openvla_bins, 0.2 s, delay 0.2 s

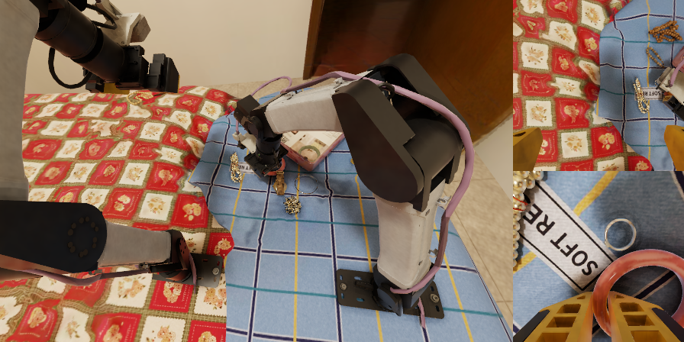R 22 -4 641, -4 43 90, 73 -60 32, 11. L -213 -161 424, 14 8 99, 99 4 -15, 94. Camera 562, -8 -53 -84

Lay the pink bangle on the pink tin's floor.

141 103 109 129 137 143 0 128 128 128 128 128 128 255
